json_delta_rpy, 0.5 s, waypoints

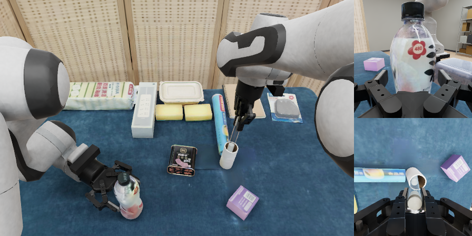R 543 -165 186, -21 8 -98, -97 -15 19, 21. L 313 149 105, -45 -89 -4, -89 45 0, 85. Camera -9 -3 799, 67 4 -74, 8 -100 2

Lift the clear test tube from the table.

{"right": {"position": {"x": -20.2, "y": 7.9, "z": 92.8}, "rotation": {"roll": -3.2, "pitch": -8.6, "yaw": 0.4}, "grip": 0.00}, "left": {"position": {"x": 39.8, "y": 65.6, "z": 33.0}, "rotation": {"roll": 3.1, "pitch": -0.8, "yaw": 3.7}}}
